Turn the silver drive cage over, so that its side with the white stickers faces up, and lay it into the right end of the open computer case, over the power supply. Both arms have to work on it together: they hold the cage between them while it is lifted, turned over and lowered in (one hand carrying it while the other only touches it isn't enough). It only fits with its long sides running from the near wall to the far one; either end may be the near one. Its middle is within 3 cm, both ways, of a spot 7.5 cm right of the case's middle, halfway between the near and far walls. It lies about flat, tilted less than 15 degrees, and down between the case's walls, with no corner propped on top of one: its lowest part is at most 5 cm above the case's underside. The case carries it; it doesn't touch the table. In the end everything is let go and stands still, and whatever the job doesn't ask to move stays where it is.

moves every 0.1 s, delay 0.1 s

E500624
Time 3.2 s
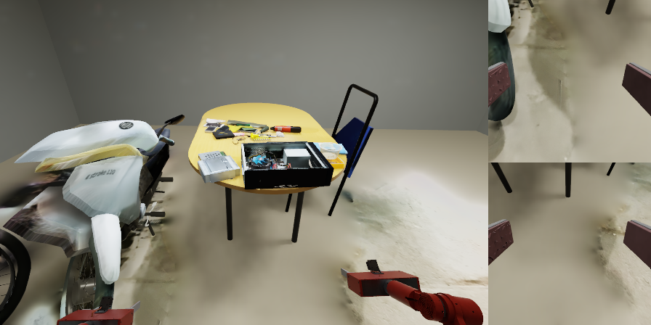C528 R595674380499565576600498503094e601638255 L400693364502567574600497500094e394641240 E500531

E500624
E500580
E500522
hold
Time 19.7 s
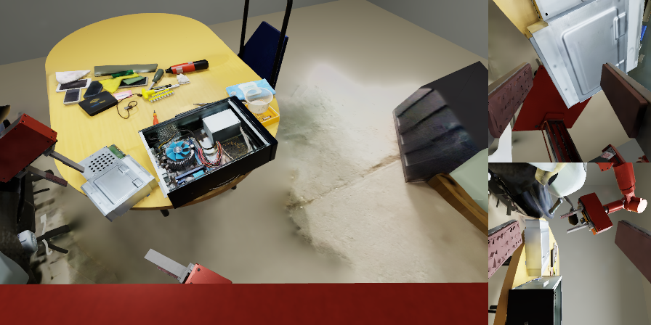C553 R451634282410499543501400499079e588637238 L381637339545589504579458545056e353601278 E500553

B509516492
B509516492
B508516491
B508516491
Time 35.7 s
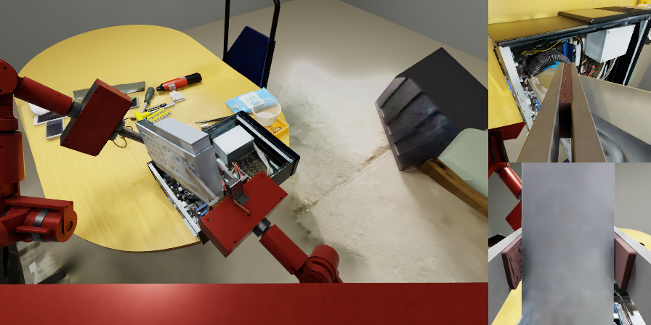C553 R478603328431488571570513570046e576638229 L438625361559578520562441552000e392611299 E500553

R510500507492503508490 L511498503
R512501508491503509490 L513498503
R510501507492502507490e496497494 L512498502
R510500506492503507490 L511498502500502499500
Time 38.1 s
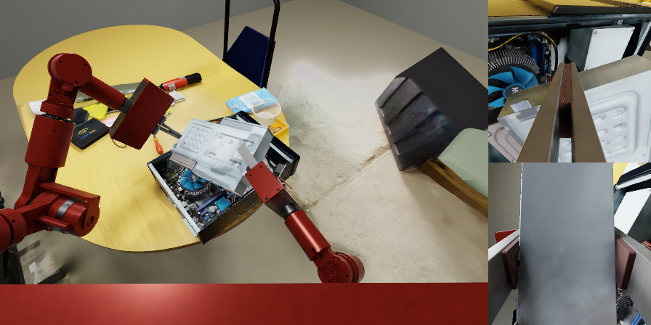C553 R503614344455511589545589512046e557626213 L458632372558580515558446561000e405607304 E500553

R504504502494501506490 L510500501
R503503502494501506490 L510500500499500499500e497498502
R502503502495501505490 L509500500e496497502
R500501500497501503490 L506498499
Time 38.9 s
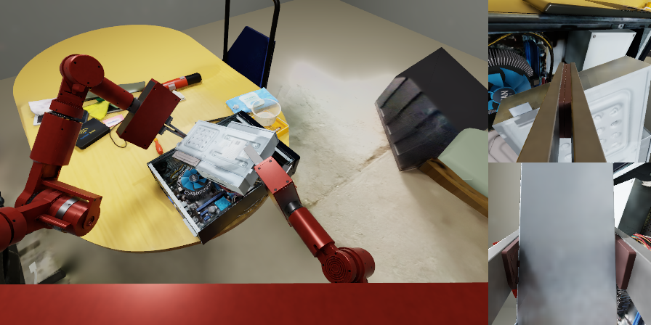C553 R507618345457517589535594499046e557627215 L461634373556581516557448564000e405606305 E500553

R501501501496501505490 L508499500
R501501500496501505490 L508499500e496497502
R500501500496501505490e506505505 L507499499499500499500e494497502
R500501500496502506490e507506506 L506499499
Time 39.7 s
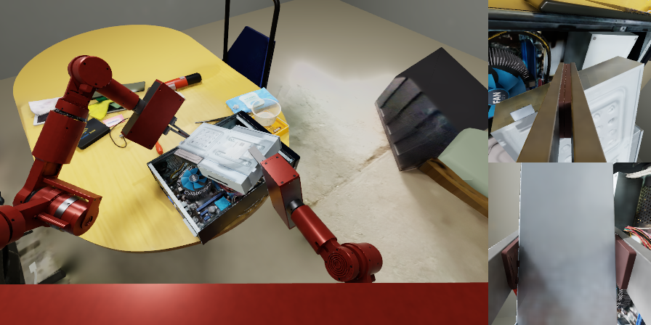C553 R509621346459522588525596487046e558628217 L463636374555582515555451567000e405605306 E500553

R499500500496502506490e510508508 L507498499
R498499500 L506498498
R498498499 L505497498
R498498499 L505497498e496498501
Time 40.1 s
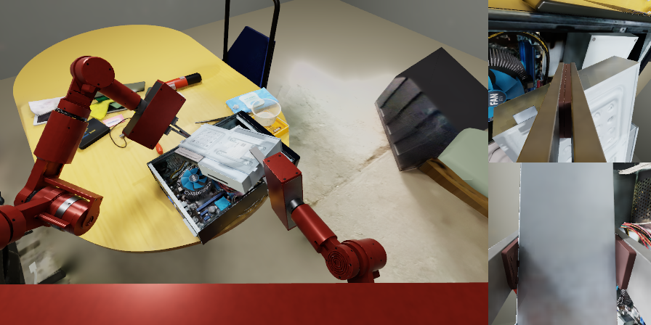C553 R509622346459525588520596482046e560629219 L463636375555582516555451567000e405605306 E500553

R498498499 L505497498
R498497500 L504497498
R498498500 L505497498
R498498499 L505497498
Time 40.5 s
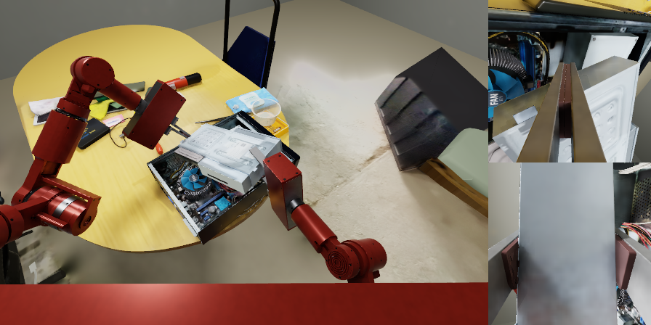C553 R509622346459525588520596482046e560629219 L463636375555582515555451567000e405605306 E500553

R498498499 L505497498
R498497499 L505497498
R498497499 L505497498
R497498499 L505497498
R498498500 L505497498
R498498500 L505497498 B503496495
R498498499 L505497498 B506493489
R498497499 L505497498 B509489485
R498498499 L505497497 B511487482
R498498499 L505497497 B511486481
R498498499 L505497498 B511486481
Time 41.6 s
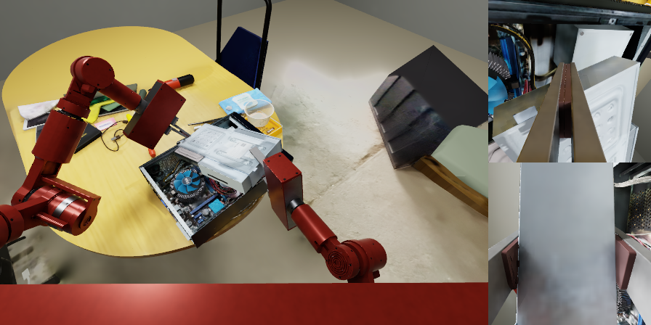C553 R510617342459525588520596482046e561624215 L464631370555582516555451568000e405600301 E500553

R498498499 L505497498 B511486480
R498498500 L505497498 B508490486
R498498500 L504497498 B505494491
R498498499 L504497498
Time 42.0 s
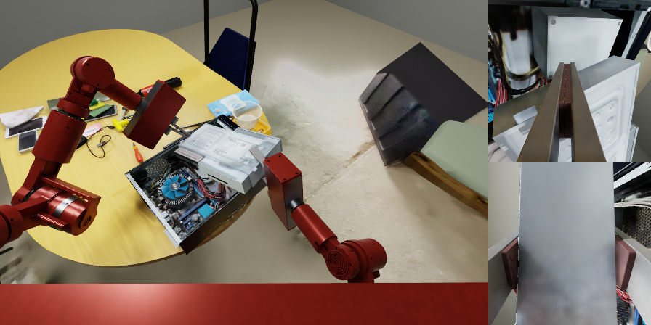C553 R505616341460525588520596482046e554623213 L460630370555582515556451567000e400599301 E500553

R498498499 L505497498
R498497499 L505497498
R498498499 L505497498
R498498500 L505497498
R499502499500502501490 L509501499
R501506497500504501490 L513505501
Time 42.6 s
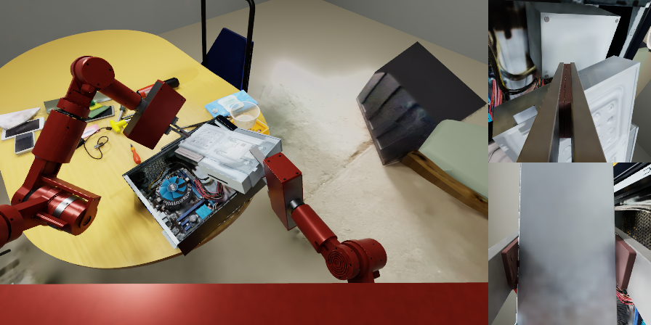C553 R511621341459525588520596483046e563628214 L465635370555582516554451568000e406603300 E500553

R502508496500504502490e505500492 L514507501
R501505497500503501490e509504498 L511504500
R501506498501503500490 L511505500
R502507498501503501490 L513507501
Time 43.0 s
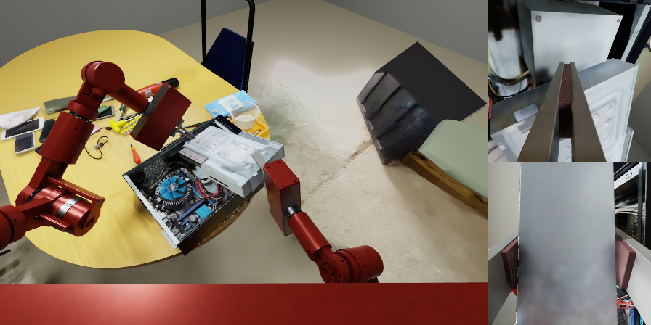C553 R512624340464524590519596482046e564627211 L467638371555582516554450568000e408603300 E500553

R502508497500503501490 L512507500
R501507497500503501490 L511505500e497498502
R500506498e504501498 L510505500e496498502
R500505499500502501490e507504501 L509505499
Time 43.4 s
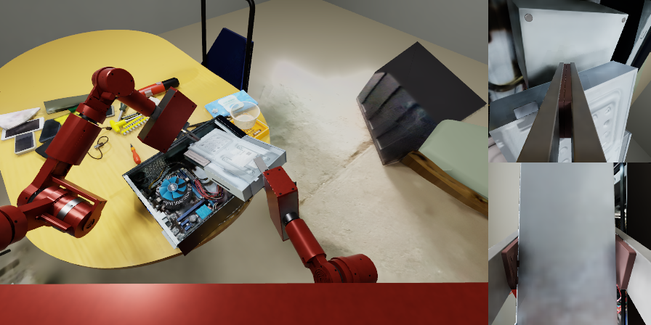C553 R514628339468524592518596481046e563626208 L470643372555582516554450568000e409603300 E500553

R500505499 L509504499
R499504499501502500490 L508504499
R499504499 L508503499
R499503499e503501500 L508502499
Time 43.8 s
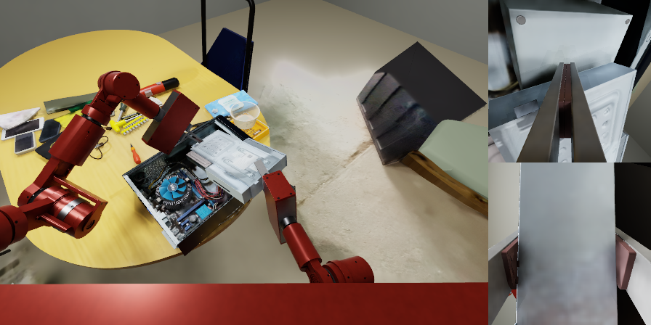C553 R514631339471524593518597481046e564626207 L472645373555582517554450568000e409603300 E500553

R500502499500501501490e506503502 L507501499
R499502499 L506501498e494498501
R498501500 L506501498e493498501
R498501500 L505502498
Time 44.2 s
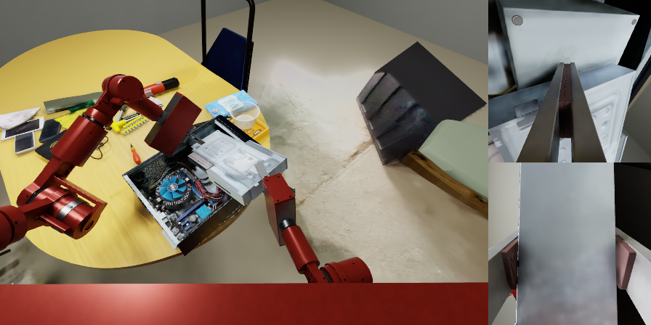C553 R514633339472524593517596480046e565627207 L473647373555582516554450568000e408603300 E500553

R499501500 L505501498
R499501500 L505501498
R496499499e507504503 L505501498
R498502499501501500490e507505503 L505501498
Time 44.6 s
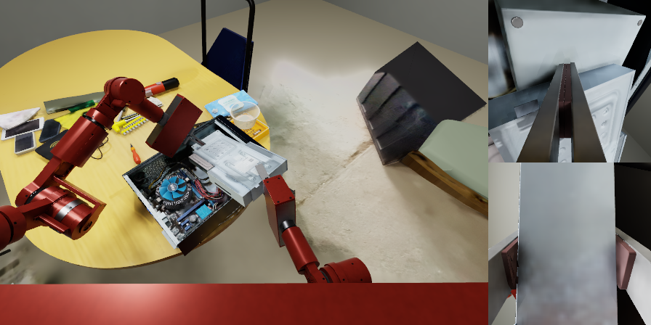C553 R515635339472524593517596480046e566627207 L473649373555582516554450568000e408603300 E500553

R498502500 L505502498
R498501500 L506501498
R499501500 L506502498
R499502499 L505503498e496498501
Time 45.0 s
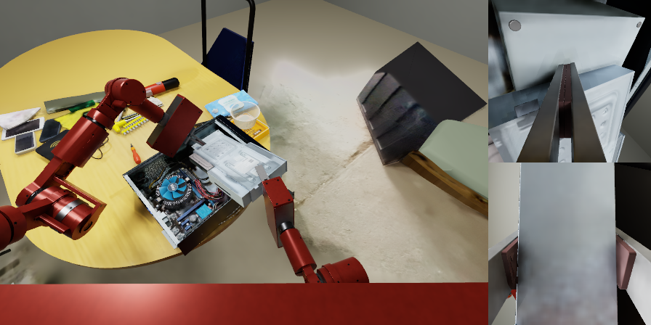C553 R515636339473523593516597480046e567628208 L473649374555582517554450567000e408603300 E500553

R499502499 L506502497e495498501
Re506504503 L513502493499502498500
Re506504503 L517503490498502497500
R498500501 L509501493e495499501
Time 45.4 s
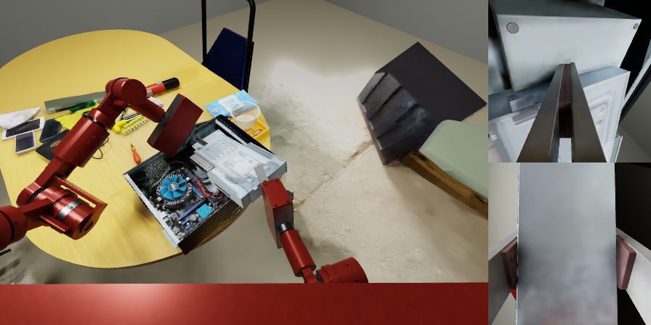C553 R514636339473523593518597482046e568629209 L473649375555582518554449567000e408603300 E500553

R497500502 L517505485497503497500
R498500501 L507502493
R497500500 L505500494
L505500494
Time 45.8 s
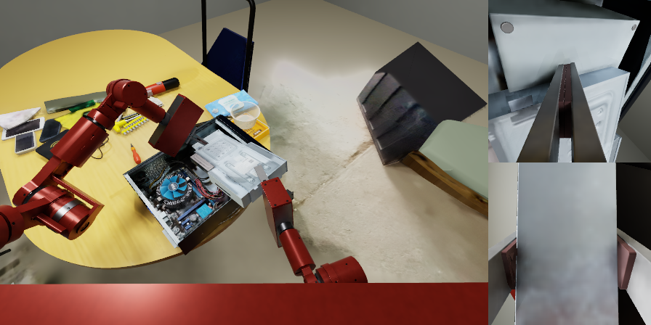C553 R514636339473523594519597482046e568629209 L474649375555581519553448567000e407603301 E500553

L505500494
L505501494
L505500494
L505500494
L505500494
R499499498500500502514 L504499496
R500499497500500502510 L502497498
R500500498500500501522 L501495499
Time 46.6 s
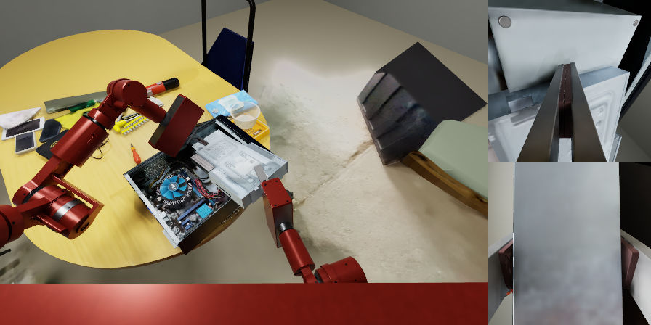C553 R514636339472522593516597482053e569629209 L476649374557581516554449567000e407602301 E500553

R501500499500500500512 L496493504
R502499497499500500505e510505504 L496489504
R504499496e513507504 L497487504
R507497494 L498487504
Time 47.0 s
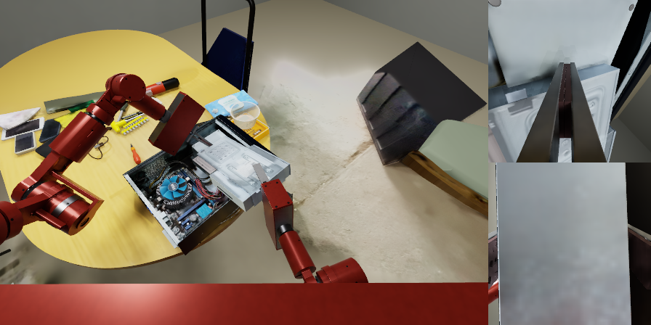C553 R514636337472523593515597481070e571630209 L476646374558580515555449566000e407600302 E500553

R509497492 L498488502
R516495488 L497482500
R523494485 L495476498
R531494494500500500492e536509501 L493474490500501502500
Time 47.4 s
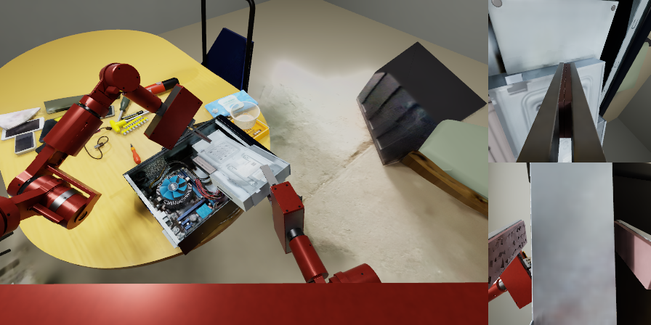C553 R520633334472522593515597482070e577631208 L475640374557581514555449567000e406598303 E500553

R537493503500500500492e540512511 L491476482500502503500
R536492521501498497485 L491484470500503503500
R533494535500496496487 L491491461500503503500
R520494543500490490477 L495497454499503504500
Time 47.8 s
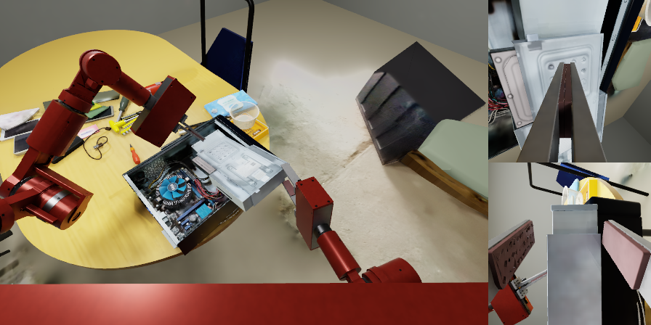C553 R533631338470523593518597482055e594636217 L471630364555583513558451565000e402599302 E500553

R506493545501485484481 L499499451499504504500
R497492542501483482478e537493582 L503500456499504503500
R489493536501481481483e528484576 L505502460499503503500
R487495529500481481483 L507502466500503503500
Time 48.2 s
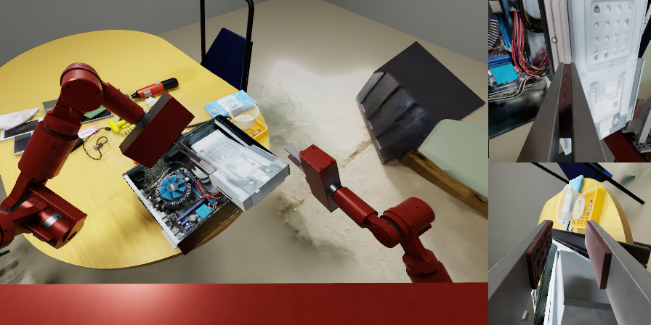C553 R534629356456531584543590490025e611636249 L472630344551585508564456563000e400606298 E500553

R489497524500482481488 L507502471500502502500
R490498518500482481492 L507503475499502502500
R491500514500481481495 L507504478499502502500
R491502509500481482500 L508504483500501502500
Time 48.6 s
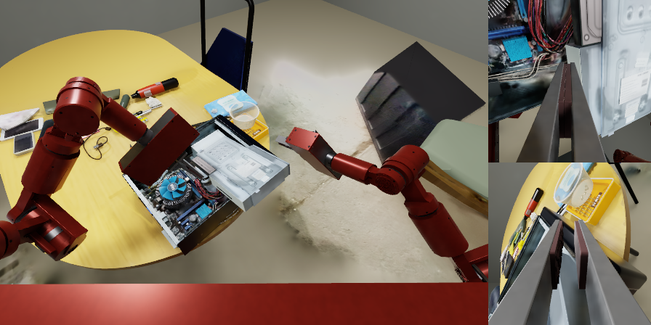C553 R529628365445545570568573506008e619625275 L475631332548587506568459561000e402610295 E500553

R492502506500482482500 L508505485500501502500
R493505502500482481494 L508505488
R493505500500481481494 L508506491500502501500
R493506497500481481500e482483522 L509506493
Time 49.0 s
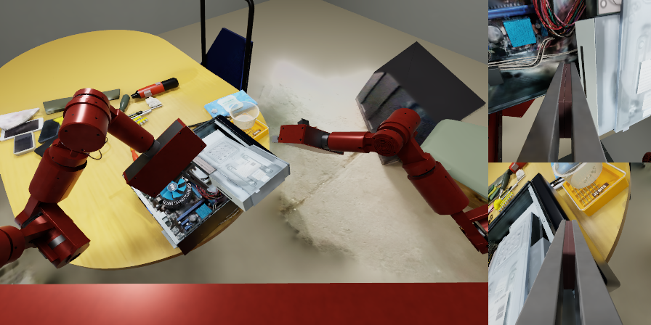C553 R525631367443561555581551528000e620613291 L478633326546588505570460560000e405612293 E500553

R493506496500482481500e475487519 L509506493499501501500
R488509491500482482500 L511508494
R486509489500482482500 L512509496500501501500
R485509488500486485500 L511508499
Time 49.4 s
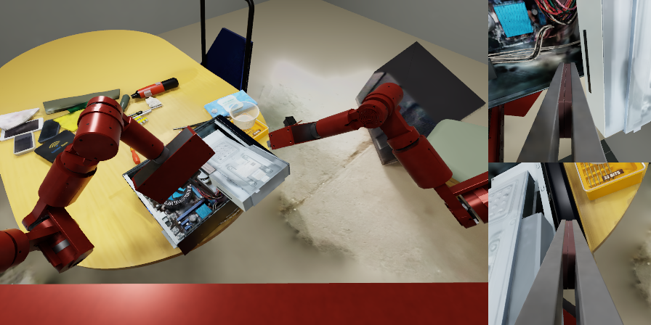C553 R521634364450577540581526552000e611606300 L483636323545589503571462558000e408613293 E500553

R485507488500490490500e470502502 L509507501
R488507489500494494500e473511495 L507505502
R489506490499497497500 L506504503
R492504493 L504503503e497495505
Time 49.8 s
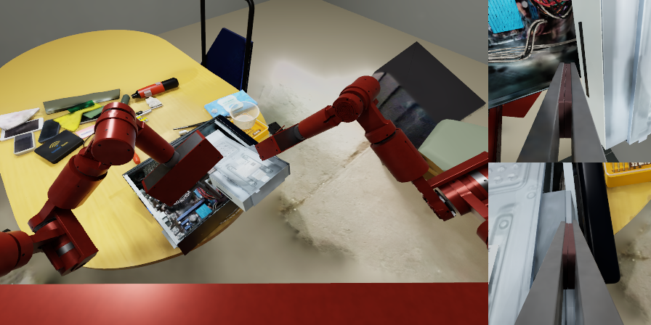C553 R515638359456583533576515563000e601604302 L486639323545589503572462558000e410614292 E500553

R494503495e488510493 L503502503e496495505
R498502497e491510492 L500501502
R499501498
hold
